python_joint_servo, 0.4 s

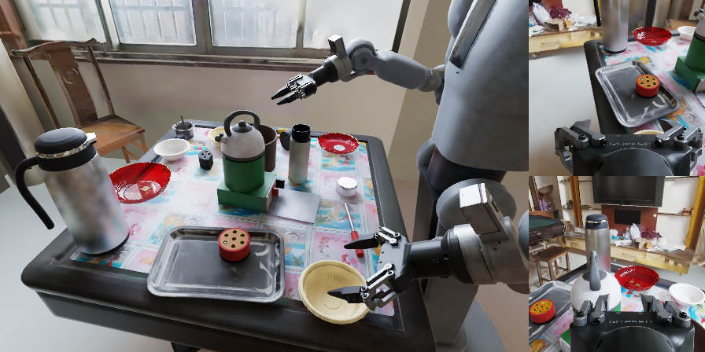R joints -80 54 35 127 30 -40 -19, 483 -178 283, 79 49 -36, 53 -85 0, 46. L joints 129 -72 -73 -136 -27 30 30, 296 341 192, 78 -21 -59, -26 -97 0, 102. Camera 352 675 599, 16 -81 -57, -98 -20 0
right.servo_j([-1.396, 0.934, 0.604, 2.212, 0.530, -0.691, -0.336])
right.gripper.move(0.046)
left.servo_j([2.256, -1.265, -1.274, -2.373, -0.473, 0.526, 0.525])
left.gripper.move(0.102)

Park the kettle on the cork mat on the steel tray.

right.servo_j([-1.128, 0.915, 0.256, 2.187, 0.642, -0.721, -0.064])
right.gripper.move(0.045)
